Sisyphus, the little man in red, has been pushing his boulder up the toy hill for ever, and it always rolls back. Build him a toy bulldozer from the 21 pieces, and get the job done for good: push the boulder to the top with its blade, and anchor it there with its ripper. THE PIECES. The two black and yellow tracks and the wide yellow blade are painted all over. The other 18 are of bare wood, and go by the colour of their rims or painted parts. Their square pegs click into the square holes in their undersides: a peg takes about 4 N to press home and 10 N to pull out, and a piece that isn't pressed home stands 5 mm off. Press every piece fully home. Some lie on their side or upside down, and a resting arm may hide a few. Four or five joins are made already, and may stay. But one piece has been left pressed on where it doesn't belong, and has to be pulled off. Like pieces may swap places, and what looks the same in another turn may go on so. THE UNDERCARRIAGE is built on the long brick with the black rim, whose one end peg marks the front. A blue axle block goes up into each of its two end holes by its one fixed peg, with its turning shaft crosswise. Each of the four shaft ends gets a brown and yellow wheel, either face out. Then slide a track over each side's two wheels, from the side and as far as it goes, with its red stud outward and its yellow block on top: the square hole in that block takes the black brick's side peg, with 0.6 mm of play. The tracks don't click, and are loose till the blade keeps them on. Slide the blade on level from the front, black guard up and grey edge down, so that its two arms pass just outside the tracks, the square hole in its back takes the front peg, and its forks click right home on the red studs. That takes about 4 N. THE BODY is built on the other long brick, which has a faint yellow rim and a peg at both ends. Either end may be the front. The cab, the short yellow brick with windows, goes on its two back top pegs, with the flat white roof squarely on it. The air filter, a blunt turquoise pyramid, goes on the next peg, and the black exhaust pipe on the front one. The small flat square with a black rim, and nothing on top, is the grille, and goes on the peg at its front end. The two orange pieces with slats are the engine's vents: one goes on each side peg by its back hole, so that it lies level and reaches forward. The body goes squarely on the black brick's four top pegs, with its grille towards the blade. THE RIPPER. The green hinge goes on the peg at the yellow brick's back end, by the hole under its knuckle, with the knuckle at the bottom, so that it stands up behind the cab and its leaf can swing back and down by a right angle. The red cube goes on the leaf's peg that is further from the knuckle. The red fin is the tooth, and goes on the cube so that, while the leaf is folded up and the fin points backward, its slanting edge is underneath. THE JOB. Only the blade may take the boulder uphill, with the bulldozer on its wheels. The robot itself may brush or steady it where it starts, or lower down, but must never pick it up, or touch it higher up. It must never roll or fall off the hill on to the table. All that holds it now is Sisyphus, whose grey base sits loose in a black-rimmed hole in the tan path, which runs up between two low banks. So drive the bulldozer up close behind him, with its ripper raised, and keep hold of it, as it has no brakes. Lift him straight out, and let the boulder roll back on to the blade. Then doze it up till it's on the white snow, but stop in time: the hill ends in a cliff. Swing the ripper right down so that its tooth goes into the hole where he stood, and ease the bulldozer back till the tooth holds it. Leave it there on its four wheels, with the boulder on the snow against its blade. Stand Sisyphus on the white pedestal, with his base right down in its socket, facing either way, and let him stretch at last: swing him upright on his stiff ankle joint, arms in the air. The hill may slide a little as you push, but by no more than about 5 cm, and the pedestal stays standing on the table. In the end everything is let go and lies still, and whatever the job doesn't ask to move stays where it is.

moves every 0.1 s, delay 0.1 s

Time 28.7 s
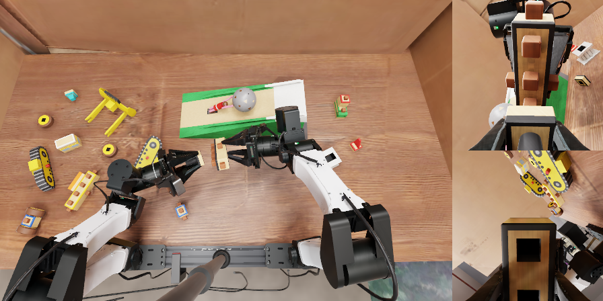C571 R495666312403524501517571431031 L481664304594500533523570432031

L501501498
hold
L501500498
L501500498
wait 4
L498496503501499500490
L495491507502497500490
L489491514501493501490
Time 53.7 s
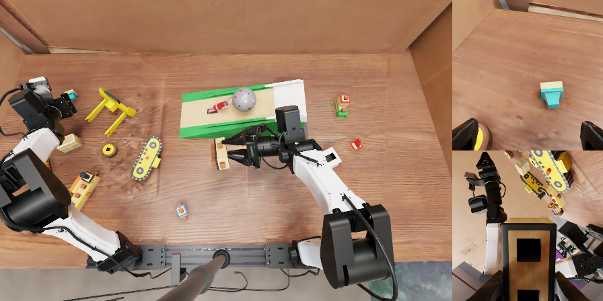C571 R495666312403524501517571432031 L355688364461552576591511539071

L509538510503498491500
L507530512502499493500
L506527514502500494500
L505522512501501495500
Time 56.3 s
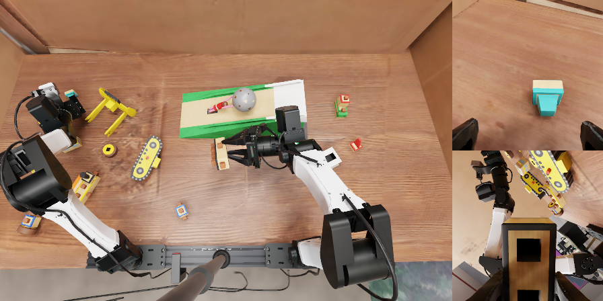C571 R495666312403524501517571432031 L354700370461549578590502543071

L503510522501501499500
L504515524
L504520526
L502521525
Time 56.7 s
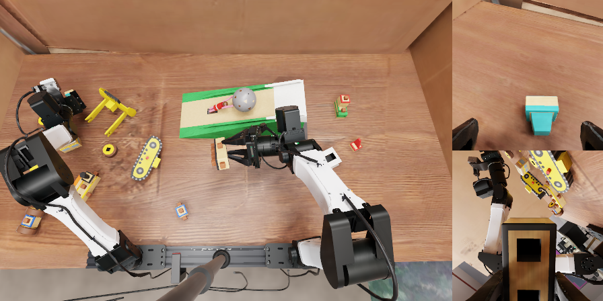C571 R495666312403524501517571432031 L353700376462547580591502542071

L500520521
L500516514
L500515513
L500515513
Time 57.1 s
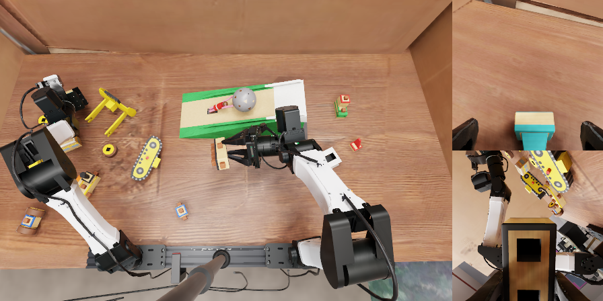C571 R495666312403524501517571432031 L353703380463547580591501541071

L500516514
L502517511
L504518506498499497500
L506518503498499497500
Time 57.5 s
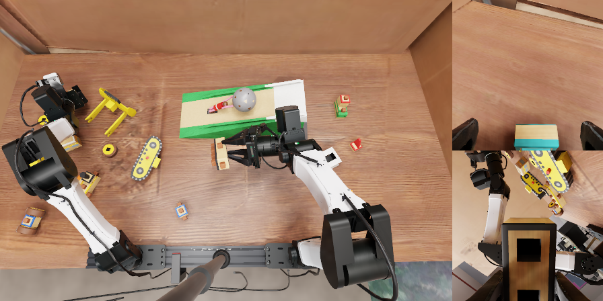C571 R495666312403524501517571432031 L351704383463547580591501542071

L507519502497500497500
L507521501497500497500
L507521501497500497500
L508521501497500497500
L508521501497500497500
L507521501497500497500
L507521501497500497500
L507521501497500497500
L507521501497500497500
L508521501497500497500
L507517501497500497500
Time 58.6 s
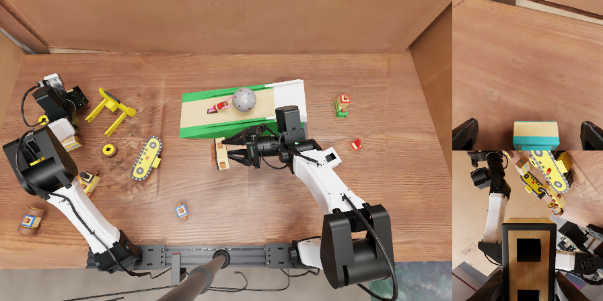C571 R495666312403524501517571432031 L352707383463548580591501542071

L504508501
L501502501
L501502501
L501502501
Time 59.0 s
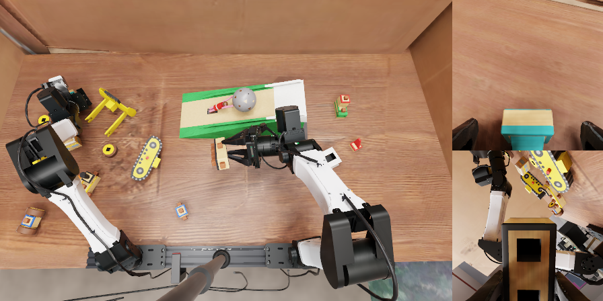C571 R495666312403524501517571432031 L353709383464550579591500541071

L501502501
L501502501
L501502501
hold
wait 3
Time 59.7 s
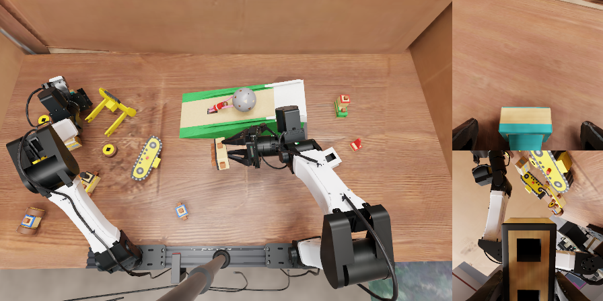C571 R495666312403524501517571432031 L353710383464550579591500541071

L499498501
L499497502
L499497502
L497495502
L496493502502500501500
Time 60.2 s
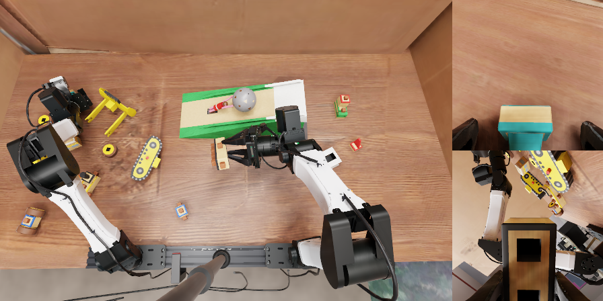C571 R495666312403524501517571432031 L353710382464551578591500542072

L496493502
L496494502
L497496501
L498498500500500501500
L498498500
L498498500
L498497500
L498498500
L498497500
L498497500
L498498500
L498497501
L498498500
L498497500
L498497501
L498497501
L498497501
L498497501501500501460
L498497501501500501460
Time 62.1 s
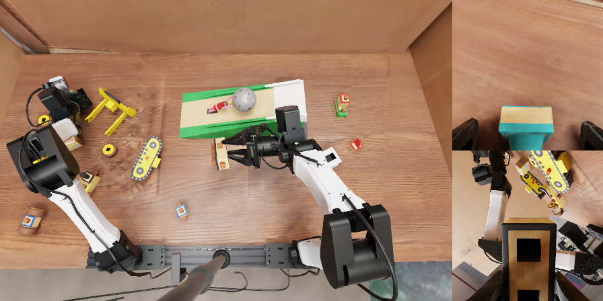C571 R495666312403524501517571432031 L353710383464551578591500542061

L498498500501500501460
L498498501501500501468
L498498500501500501470
L498498500501500501471
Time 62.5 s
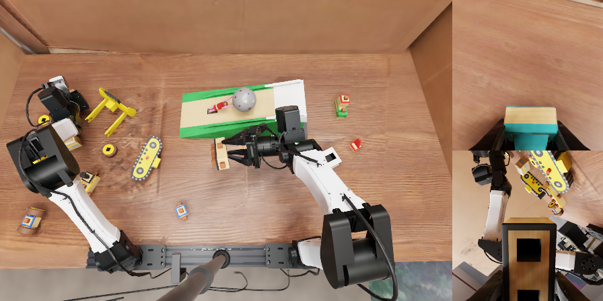C571 R495666312403524501517571432031 L353710383464551578591500542031

L498498500500500501471
L498498500
L498497501
L498497501
L498497501
L499498500
L499498500
L499498500
L499498500
L499498500
L499498500
L499498500
L499498500
L499498500
L499498500
L498488502502501501490
L497479504503501502490
L497469505504500502490
L497461505505500502490
L497457498504498499490
L497452491504496497490
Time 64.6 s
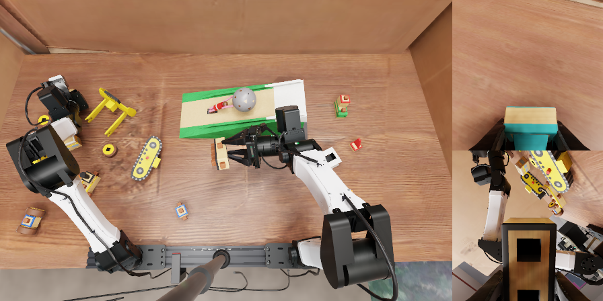C571 R495666312403524501517571432031 L353710382464553577591500542031

L495445483507491493490
L494447474508487489490
L493459462506483485490
L492469456505481482490
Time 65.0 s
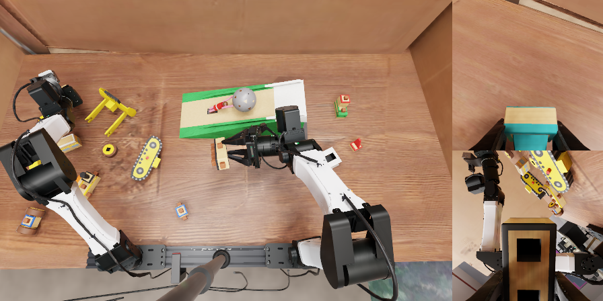C571 R495666312403524501517571432031 L353699379463553576588493548031

L493474454506479482490
L496474454507479482490
L498474453507479482490
L499474452507478482490
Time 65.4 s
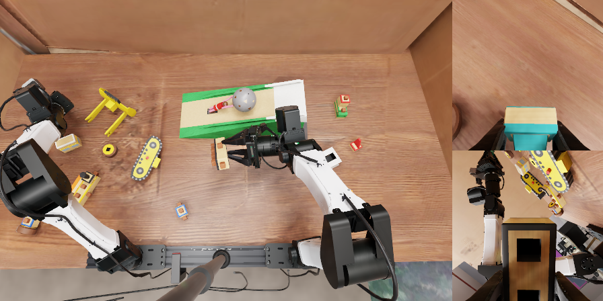C571 R495666312403524501517571432031 L352694366459559570575478563031

L500475451507477483490
L501478450507477484490
L502482448507476484490
L502485447507476483490
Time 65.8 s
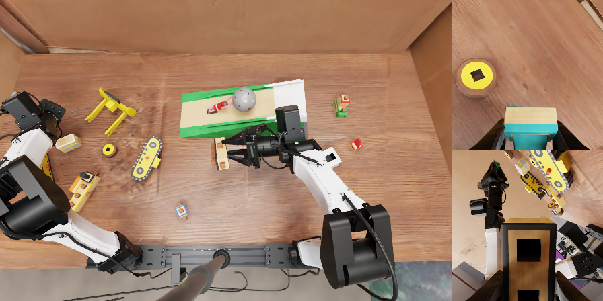C571 R495666312403524501517571432031 L353688353456564563555464575031

L500490447506476482490
L498494449505477481490
L496496451503479481490
L496497453503480480490
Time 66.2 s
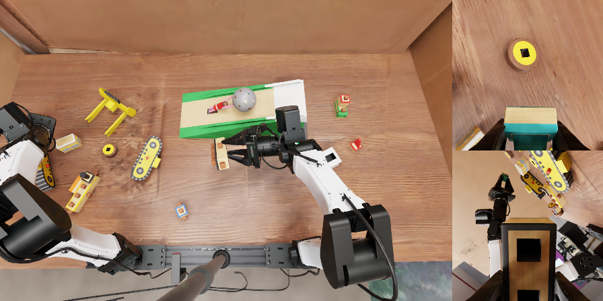C571 R495666312403524501517571432031 L352687337455572553529456585031

L499495457504481481490
L500490461506482481490
L502486464507482482490
L503484466508482483490
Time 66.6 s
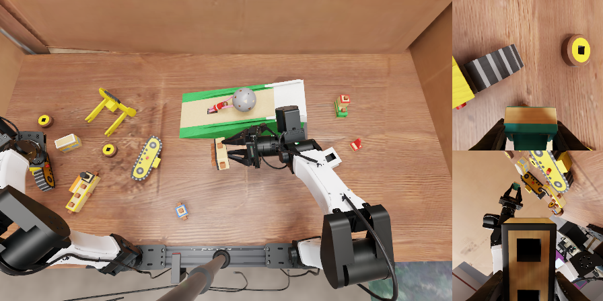C571 R495666312403524501517571432031 L351690321462583541502457590031

L504481469508482484490
L506481469507481484490
L507480471507481484490
L508480471507481485490
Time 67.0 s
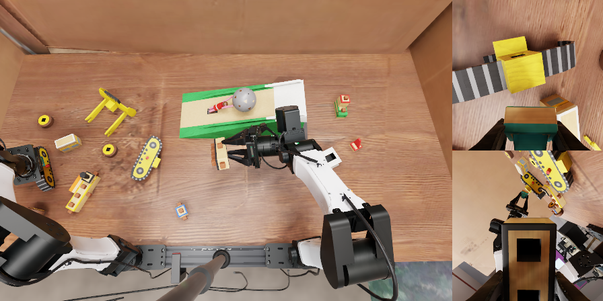C571 R495666312403524501517571432031 L353690308473590533476460588031

L512482474508481485490
L516485477508481484490
L522491484509481483490
L527497489510482482490
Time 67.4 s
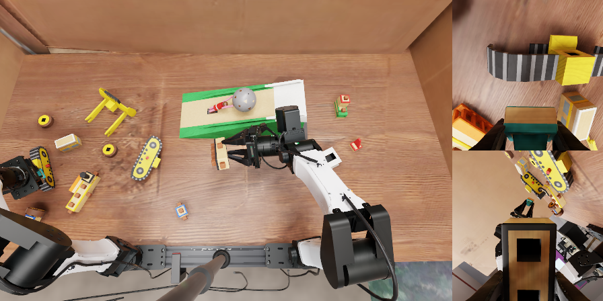C571 R495666312403524501517571432031 L357689299484594530453466581031

L534502493510482480490
L540509492509483477490
L541509494509483477490
L540507494508482477490
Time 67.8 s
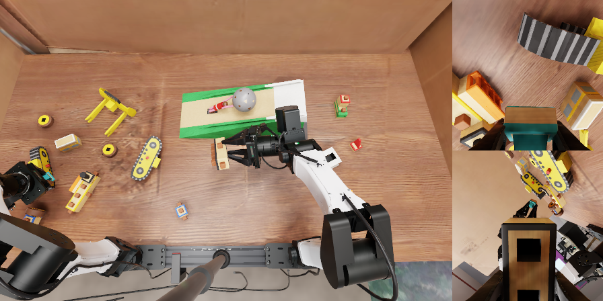C571 R495666312403524501517571432031 L364690297495594534435471570031

L539504495508482477490
L538503496508482477490
L536502496507483478490
L535501496506484479490
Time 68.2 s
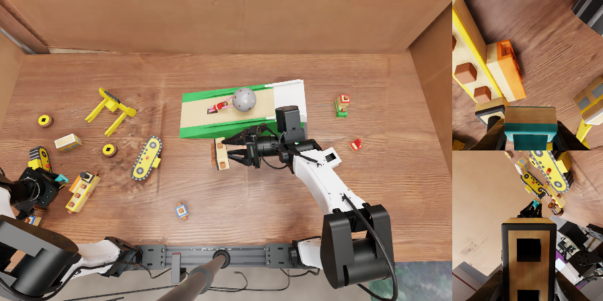C571 R495666312403524501517571432031 L373693296508591540420482558031

L526499497505488485490
L521503497504490488490
L518507497503492489490
L517509495502493490490
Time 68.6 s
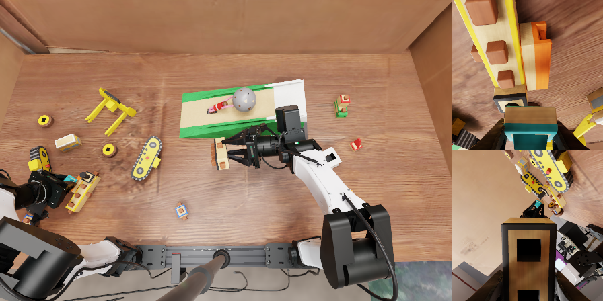C571 R495666312403524501517571432031 L379694295516589543413492549031

L513506497502494492490
L511507497502495494490
L510509497501496494490
L511511496501497494490
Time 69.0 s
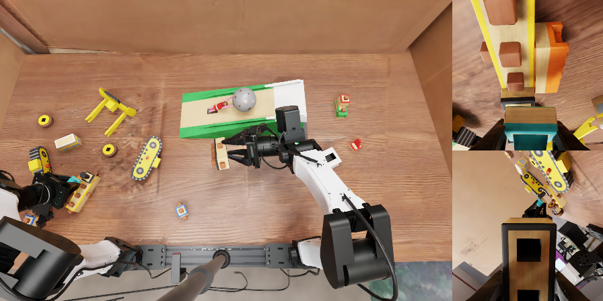C571 R495666312403524501517571432031 L381695295518588544411495546031

L511510496501497494490
L511511495500497493490
L511511495500497493490
L510510496500497494490
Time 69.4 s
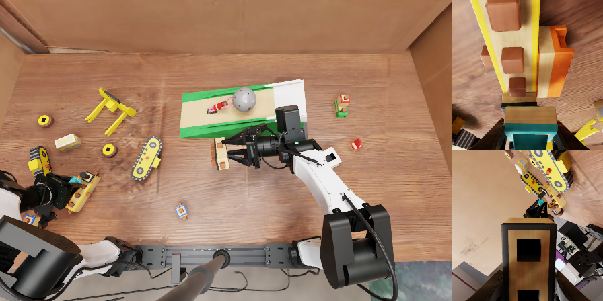C571 R495666312403524501517571432031 L381697295518588544411495546031

L510508496500497494490
L510506496500497494490
L510506496500498494490
L510506496501498495490
L510505496501498495490
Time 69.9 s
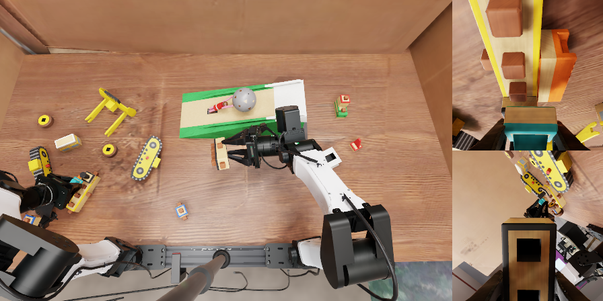C571 R495666312403524501517571432031 L381698295519588544411496546031

L510505496501498495490
L510505496501498495490
L510505496501498495490
L510505496501498495490
L510505496501498495490
L507503497500498496490
L504500499
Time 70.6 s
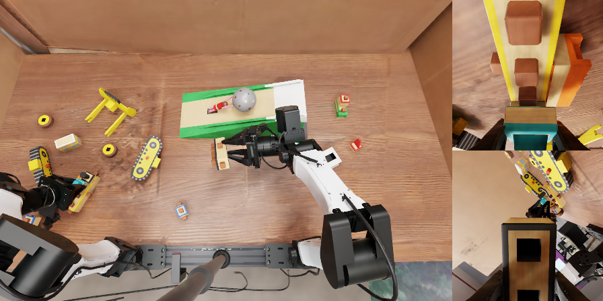C571 R495666312403524501517571432031 L383699294521587544411499545031

hold
hold
hold
hold
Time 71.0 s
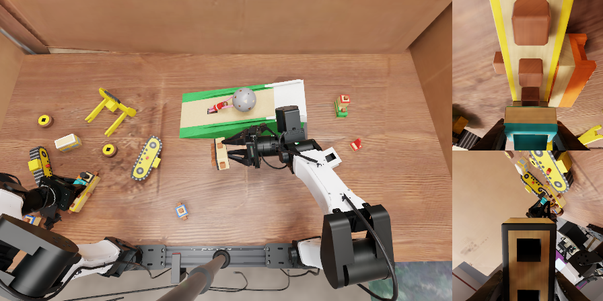C571 R495666312403524501517571432031 L383699294522587545410500544031

hold
L500502500
L499503500501501500490
L499503500
L499503500
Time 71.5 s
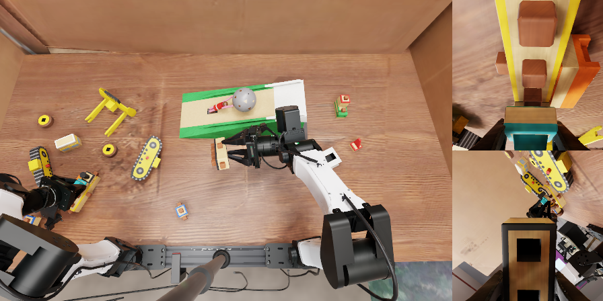C571 R495666312403524501517571432031 L384699294522587545410501544031

L499503500
L499504500
L498503500
L499503500
L499503500
L499503500
L499503500
L499503500
L499503500
hold
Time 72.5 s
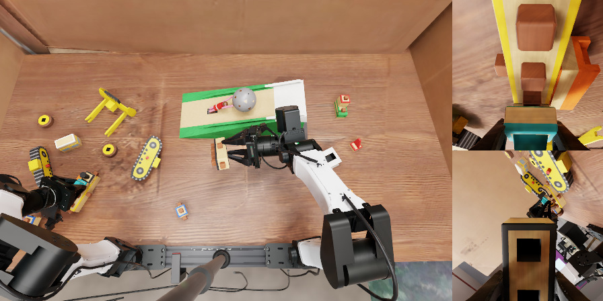C571 R495666312403524501517571432031 L383700294522586545410500544031

hold
hold
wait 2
L499502500
L500502500
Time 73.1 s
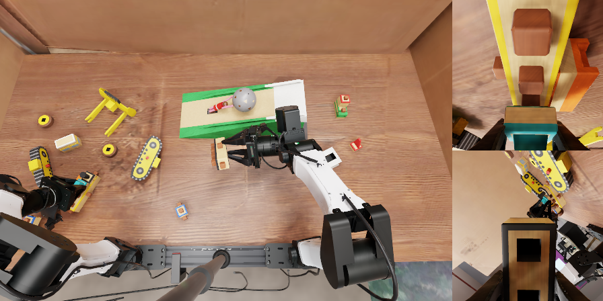C571 R495666312403524501517571432031 L383700294522586545410500544031

L500502500
L500502499
L500503498499500500490
L501504497
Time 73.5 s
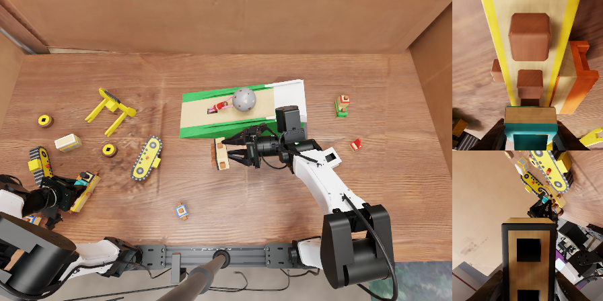C571 R495666312403524501517571432031 L383701294523586545410500545031

L500504497498500500490
L501503498
L501502499
L502502497
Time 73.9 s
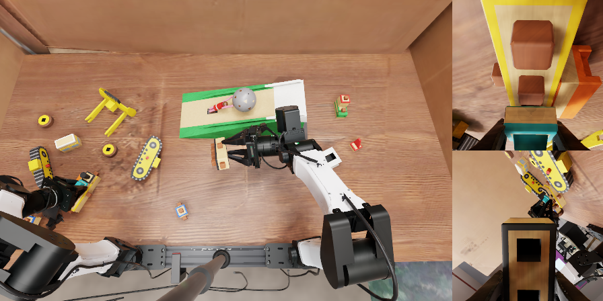C571 R495666312403524501517571432031 L383702294523586545411501545031

L503502496
L501501495
L499500495
L497500497
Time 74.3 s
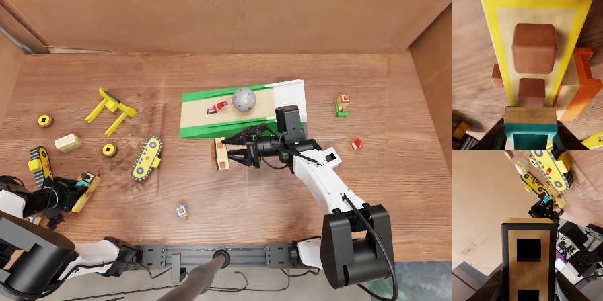C571 R495666312403524501517571432031 L384702294523586545411501545031

L496501499
L497501500
L499501501
L500501500
L500501498
L499501498
L499501498
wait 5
L500504496497499501490
L501507494496500500490
L502510492495500500490
L503512490494500500490
L504515487492500499490
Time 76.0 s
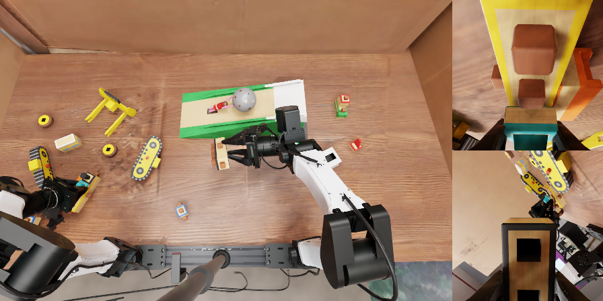C571 R495666312403524501517571432031 L384702294523586545411501545031

L505517485491501499490
L505520483489501500490
L505521482487501502490
L506520482490501502490
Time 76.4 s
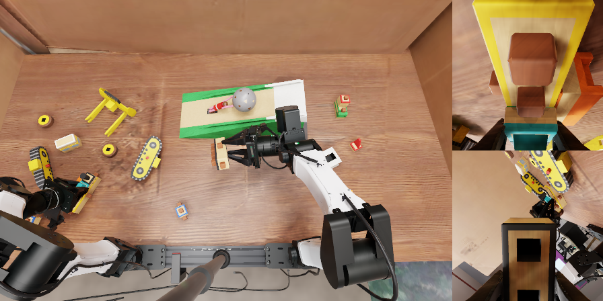C571 R495666312403524501517571432031 L384703293523587544411501545031

L506519481493500501490
L505519481493500498490
L506519482492501494490
L505519483488502495490
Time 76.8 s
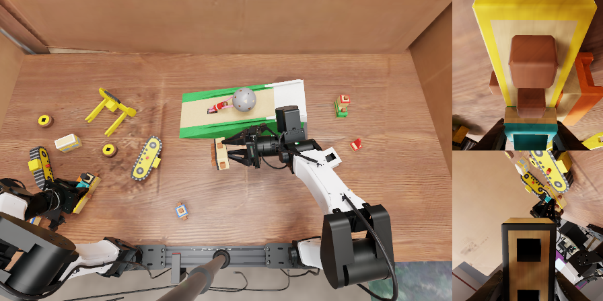C571 R495666312403524501517571432031 L384703293523586546411499545031

L504519484485502497490
L504519483486501499490
L504519482488500502490
L502511491494500502490
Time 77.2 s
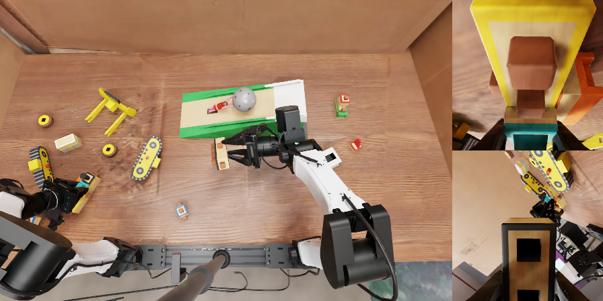C571 R495666312403524501517571432031 L384703293525585546411502545031

L500503499499500502490
L500501500500500501490
L499498502501500502490
L500498502
L500498502
L500498502
L500498502
L499498502
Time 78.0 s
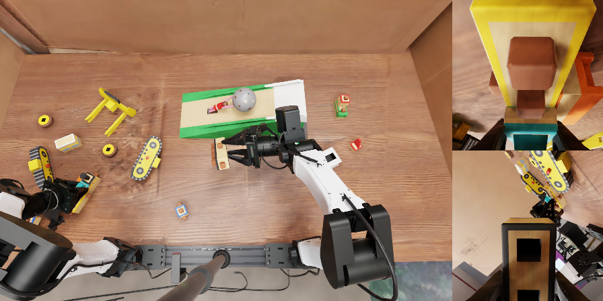C571 R495666312403524501517571432031 L384703293524585546411501545031

L500498501
L500499501
hold
L499498501
L499498501
L499498501
L499498501
L499498501
L499498501500501501514
L500499501500501501514
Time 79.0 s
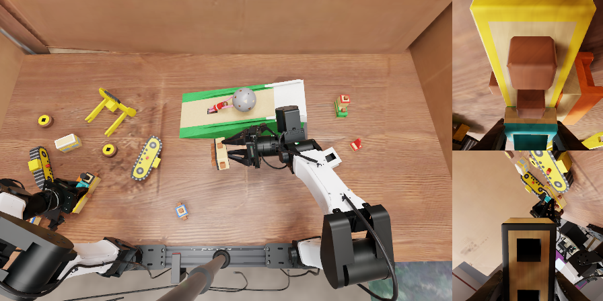C571 R495666312403524501517571432031 L384703293524586546411500545031

L499498502501501500512
L500498502
L500498502
L500498501
L500498501
L500498501
L500498501
L500498501
L500498502
L500498502
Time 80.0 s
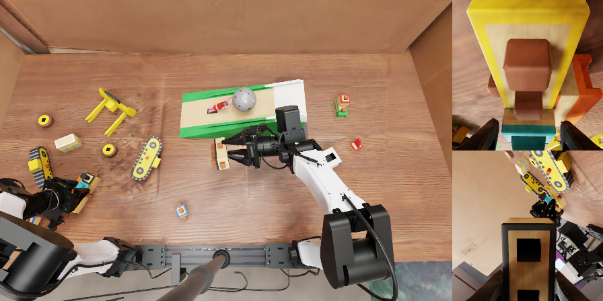C571 R495666312403524501517571432031 L383704293523586545411500545043

L499498502
L499498502
L499498502
L500498502
L500498502
L499498502
L499498502
L495492503502500502500
L492486504503500504500
L490481501503500504500
L487476500503500505500
L485473497503500505500
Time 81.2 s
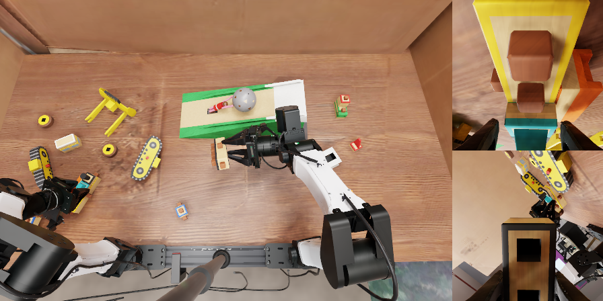C571 R495666312403524501517571432031 L383702293523586546411500546043

L486473495503500505500
L485473494502502506500
L484472494502505507500
L482477500501510509500
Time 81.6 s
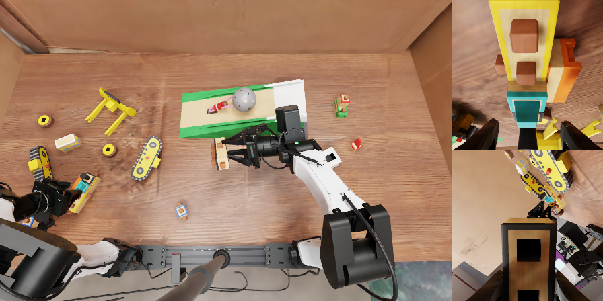C571 R495666312403524501517571432031 L381696290523586545412499547043

L480483506501514511500
L480489509500518512500
L481495510498520510500
L483497511497522511500
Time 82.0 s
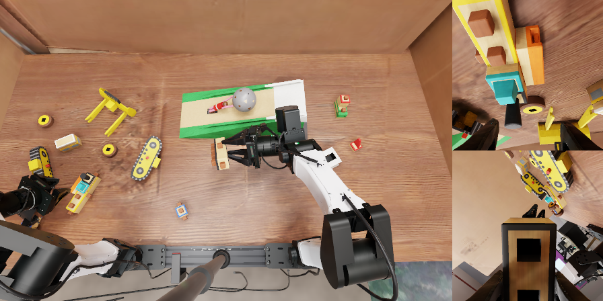C571 R495666312403524501517571432031 L376690292521587544419491557043

L482496512497522512500
L483495513498523513500
L483495513498524513500
L483495514497524512540
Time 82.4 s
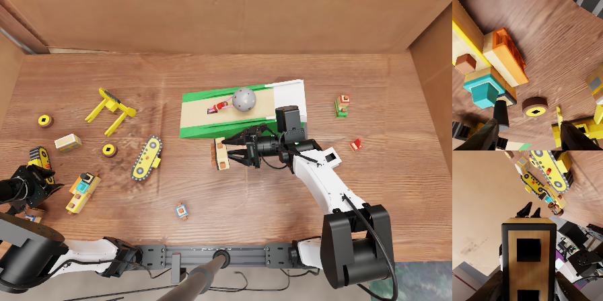C571 R495666312403524501517571432031 L372688296521590539435484574043

L483495514497524512540
L483496515498524512523
L484497514498525512506
L485497515497525512500
